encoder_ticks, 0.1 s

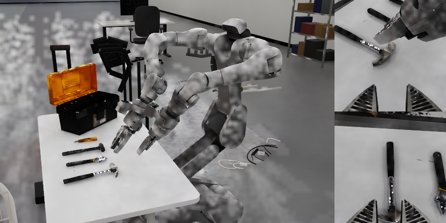R joints 10 -3 -113 -75 152 -1 -63, 412 81 121, 59 -3 -81, -6 -100 0, 35. L joints -21 69 118 -100 -64 32 -36, 330 196 144, 29 -51 -81, -87 -50 0, 45. Base. Camera 914 1468 824, -45 -82 -34, -88 48 0
2167,2014,757,1194,3773,2038,1335,35,1814,2831,3387,912,1324,2407,1642,45,0,0,2048

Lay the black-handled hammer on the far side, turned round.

2171,2012,755,1185,3773,2038,1336,36,1814,2831,3387,912,1324,2407,1642,45,0,0,2048
